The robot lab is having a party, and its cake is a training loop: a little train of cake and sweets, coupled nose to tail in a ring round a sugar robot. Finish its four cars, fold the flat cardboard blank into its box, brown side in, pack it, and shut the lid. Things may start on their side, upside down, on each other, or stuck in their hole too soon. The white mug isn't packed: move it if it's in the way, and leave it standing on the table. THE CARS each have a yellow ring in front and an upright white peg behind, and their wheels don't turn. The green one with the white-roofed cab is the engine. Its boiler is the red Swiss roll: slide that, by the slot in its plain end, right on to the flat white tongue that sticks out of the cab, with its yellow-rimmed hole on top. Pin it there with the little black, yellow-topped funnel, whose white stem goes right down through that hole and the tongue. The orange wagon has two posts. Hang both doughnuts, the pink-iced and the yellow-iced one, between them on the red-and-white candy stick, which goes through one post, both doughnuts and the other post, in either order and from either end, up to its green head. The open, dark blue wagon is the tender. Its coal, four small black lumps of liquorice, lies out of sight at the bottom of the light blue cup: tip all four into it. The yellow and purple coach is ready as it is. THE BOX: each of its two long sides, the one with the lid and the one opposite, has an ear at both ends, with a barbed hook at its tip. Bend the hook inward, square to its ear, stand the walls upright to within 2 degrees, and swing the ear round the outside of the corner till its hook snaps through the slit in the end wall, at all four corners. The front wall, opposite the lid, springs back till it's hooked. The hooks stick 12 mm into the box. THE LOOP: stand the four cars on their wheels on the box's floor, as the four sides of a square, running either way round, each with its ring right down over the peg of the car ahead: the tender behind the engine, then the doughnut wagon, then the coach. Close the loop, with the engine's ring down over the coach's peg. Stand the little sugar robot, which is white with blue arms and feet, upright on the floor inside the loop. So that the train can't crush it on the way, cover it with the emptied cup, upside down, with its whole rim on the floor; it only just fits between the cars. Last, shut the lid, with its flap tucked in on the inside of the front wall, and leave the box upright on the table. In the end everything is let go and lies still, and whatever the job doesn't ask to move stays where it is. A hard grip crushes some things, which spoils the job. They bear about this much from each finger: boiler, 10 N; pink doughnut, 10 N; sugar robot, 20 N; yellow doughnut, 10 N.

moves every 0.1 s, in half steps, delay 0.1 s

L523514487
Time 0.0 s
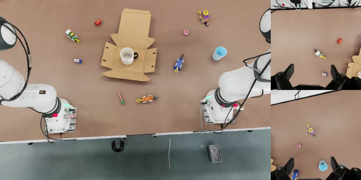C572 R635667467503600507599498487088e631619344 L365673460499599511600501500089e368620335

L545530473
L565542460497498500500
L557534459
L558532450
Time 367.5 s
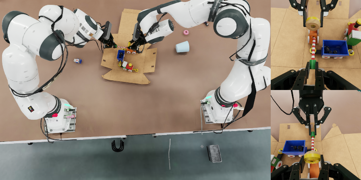C572 R484765416431571510514500599040e596644370 L459773418556582492486500401016e406634342

L505498504
L504500502
hold
hold
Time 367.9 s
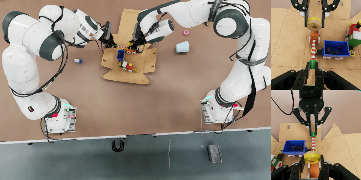C572 R484765416431571510514500599040e596644370 L460773419557582493487500401016e406634342

hold
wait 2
L504500499
L509500498
L512500499
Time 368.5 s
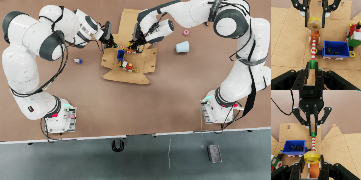C572 R484765416431571510514500599040e596644370 L460773419557582493488500401016e406634342

L513500500
L511500501
L507500502
L507500502
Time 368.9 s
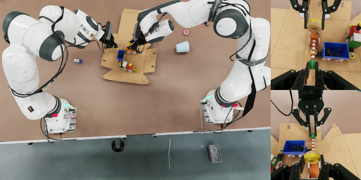C572 R484765416431571510514500599040e596644370 L461773418557582493489500401016e406634342

L505500504
L505500504
L505500504
L502500503
L502500503
L501502504
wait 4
R507506499500498500500
R513512500500494500500
R513524500
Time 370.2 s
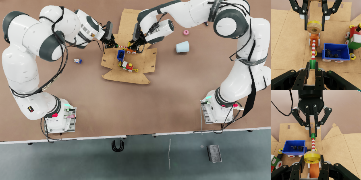C572 R485766416431571509514501599040e596644371 L462772418557582493488500401016e406634342

R511530501
R506528501
R500528500
R496530501
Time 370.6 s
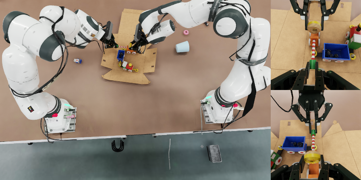C572 R487768416431572508512501599040e596644371 L462773418557582493488500401016e406634342

R493532501
R490534500
R486534501
R481534505
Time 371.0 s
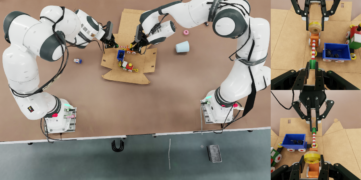C572 R488770415431572507511501599040e596645371 L462773419557582493488500401016e406634342

R479530506
R479524509
R480520510
R480518510
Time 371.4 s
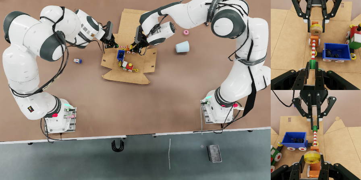C572 R488772414431572507511501599040e595646372 L462773419557582493488500401016e406634342

R481516512
R481516512
R485516509
R489514509
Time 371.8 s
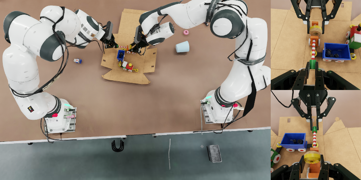C572 R486773415430571507511501599040e594647372 L462773419557582493488500401016e406634342

R495510506
R500502503
R503496500
R504494499
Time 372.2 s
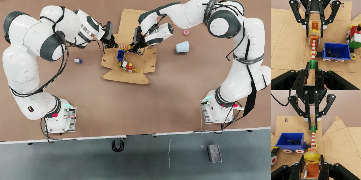C572 R485775416430571508512501599040e593650374 L462773419557582493488500401016e406634342

R503492498
R503494498
R503494498
R503494498
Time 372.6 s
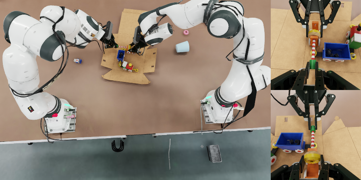C572 R485775416431571508512500599040e593650374 L462773419557582493488500401016e406634342

R503494498
R503494498
R503494498
R502492496500502500500
R504490495500506500500
R504492495
R503496498
R504500499
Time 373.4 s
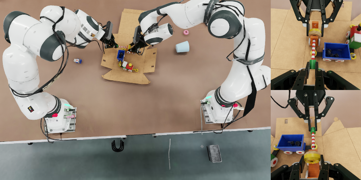C572 R485774416430571510514501599040e593649373 L462773419557582493488500401016e406634342

R503504500
R503504500
R503504500
hold
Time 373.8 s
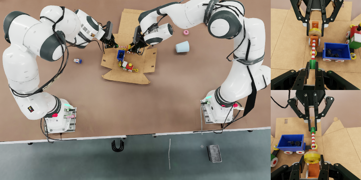C572 R485774416431571510515500599040e593648373 L462773419557582493488500401016e406634342

hold
hold
hold
hold
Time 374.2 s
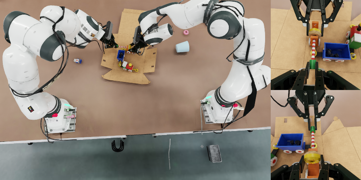C572 R485774416431572510515500599040e592648372 L462773419557582493488500401016e406634342

R497500500
R496502501
R496502501
R496502501
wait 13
R497504502
R497508502
R497508502
R497508502
R497508502
R497506502
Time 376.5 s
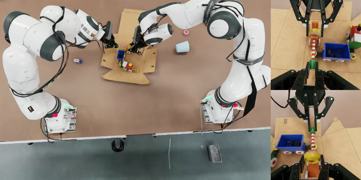C572 R484774416431571510514500599040e592649372 L462773419557582493488500401016e406634342

R498506501
R498506501
R498506501
hold
hold
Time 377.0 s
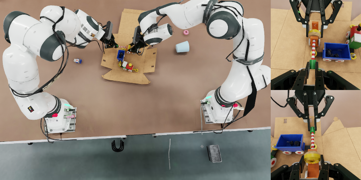C572 R484774416431571510514500599040e592649373 L462773419557582493488500401016e406634342

hold
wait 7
L501500502500502500490
L502498503500506500490
L510498503
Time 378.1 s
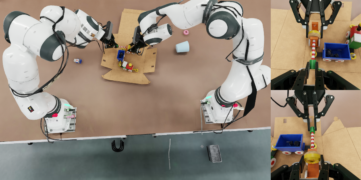C572 R484775416431571510514500599040e592650373 L462773419557582493488500401016e406634342

L514500502
L516502501
L517502499
L519502498
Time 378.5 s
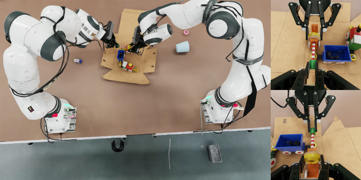C572 R484775416431571510514500599040e592650373 L464773419557582492486500401016e407635342

L519502498
L516502498
L512504499
L507504499
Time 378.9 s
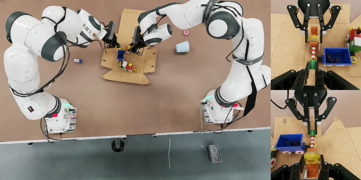C572 R484775416431571510514500599040e592650373 L466773418558581492485501401016e407635342

L506502501
L503502500
L503502500
hold
hold
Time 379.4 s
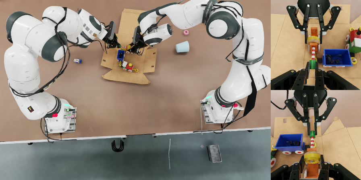C572 R484775416431571510514500599040e592650373 L467773418558581492485500401016e408635342

hold
L497502502
L497502502
hold
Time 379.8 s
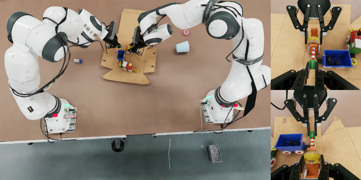C572 R484775416431571510514500599040e592650373 L467773418557582492486500401016e408635342

hold
hold
R502498499500498500513
R502498499500498500513
R502498499500500500512
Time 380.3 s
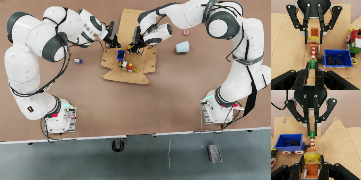C572 R484775416431572510514500599047e592650373 L467773418557582492486500401016e408636342

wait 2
R502500496
R502500496
R502500496
R502500496
hold
R519474495
R534448494
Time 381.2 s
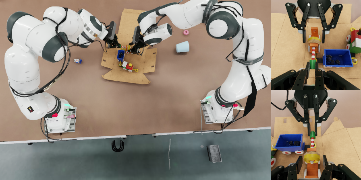C572 R484775416431572510514500599053e592649372 L467773418556582492486500401016e408636342

R548422493
R556406494
R546428494
R532458493
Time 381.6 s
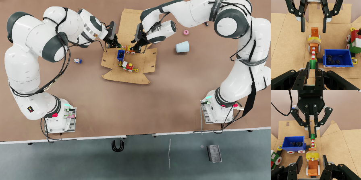C572 R489765416431572511516500599053e597643370 L467773418556582492486500401016e408636342

R518486491
R507502492497494502500
R499506496497494502500
R496502501497496502500
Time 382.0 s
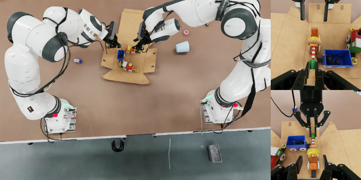C572 R493761415432572512516499599053e600638366 L467773418556582492486500401016e408636342

R494500502
R494500502
R496500501
R497502500
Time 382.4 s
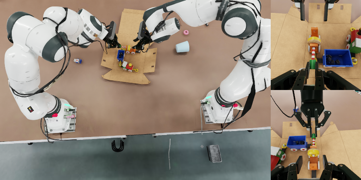C572 R492761415431572510514500599053e601638367 L467773418556582492486500401016e408636342

R497504500
R498504501
R498504501
R498504501
R519484508500502500506 L499500498
R539462515500502500506 L497500500
R546454517500504500506
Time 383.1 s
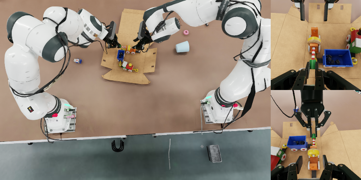C572 R493761415431572510514501599056e602637367 L467773418556582492486500401016e408636342

R569454520502504499500
R586460519500506497500 L496500498
R599468520502506496500 L496500498
R606474522502506496500 L494500499
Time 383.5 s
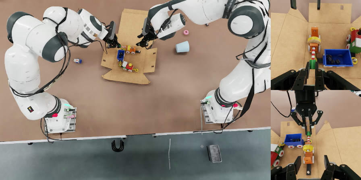C572 R501758420431572511517502599059e606634365 L467773418556582492486500401016e408636342

R607480523502508496500 L494500499
R608482525502508496500 L493500498
R606484526502508496500 L495500496
R605482528502508496500 L495500496
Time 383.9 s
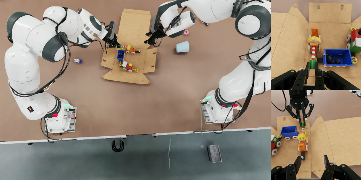C572 R515757424433573513521502598059e612630362 L466773419557582492486500401016e408636342

R604482526502508496500 L496500495
R604482526502508496500 L496500495
R602482527502508496500 L496500495
R602484527502508496500 L496500495
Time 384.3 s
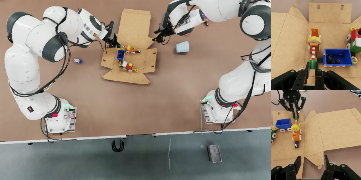C572 R530758429435574515524502597059e616627359 L466773419557582492486500401016e408636342

R600484528502508499500 L498500497
R600484528502508499500
R600484528503508498500
R600486531503508498500
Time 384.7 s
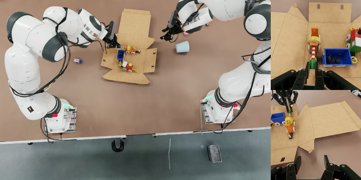C572 R544760434436575517528503596059e620625357 L466773418556582492486500401016e408636342

R599486530503506498500
R597486531503506498500
R597486531503506498500
R597486531503508498500
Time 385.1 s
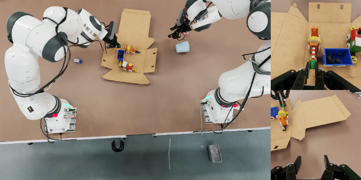C572 R558761439438577518532503595059e623624357 L466773418556582492486500401016e408636342

R597486531503508498500
R596488529505508496500
R595488530505508496500
R595490530505506496500
